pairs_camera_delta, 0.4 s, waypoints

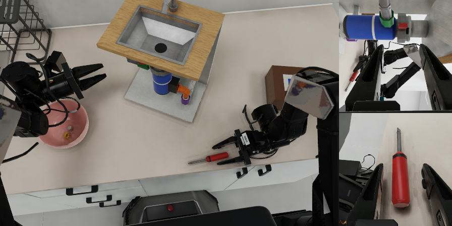R 147 123 763, -94 30 15, -22 -89 40, 42. L -183 -104 675, 90 -39 21, 2 -44 -90, 37. Camera 763, 0 -42 -91

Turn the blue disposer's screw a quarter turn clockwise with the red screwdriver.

R: position x=-9 y=+7 z=+6 rotation rx=-0.5 ry=+0.0 rz=-0.2 grip=-1 | L: position x=+0 y=+0 z=+0 grip=+1
